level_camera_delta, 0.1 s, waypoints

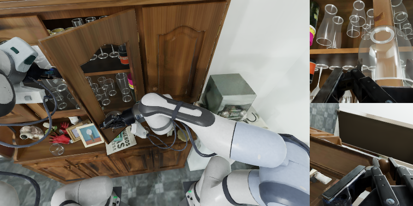R -259 547 340, -94 28 -19, -21 -93 -31, 22. L -424 336 448, -5 71 70, -100 -1 -6, 73. Camera 1069, -2 75 66, 100 3 0

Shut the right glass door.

R549500473500489502478 L539505505502500499459
